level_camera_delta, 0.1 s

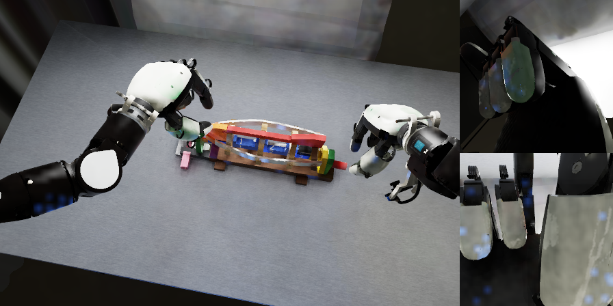R 249 662 281, -65 76 -3, -19 -21 -96, 36, tips 39 104 69, 42 45 78, 24 77 -1, 40 74 -13, 55 71 -26. L -40 570 327, 79 61 5, 9 -20 97, 22, tips 20 -96 82, 22 -51 87, 15 -74 14, 32 -73 3, 49 -72 -7. Camera 750, 0 92 40, 100 0 0

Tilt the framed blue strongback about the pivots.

R490514501499501502497t500501500i500499500r500500500l500500500 L501521499499492499506t500500500i500500500r500500500
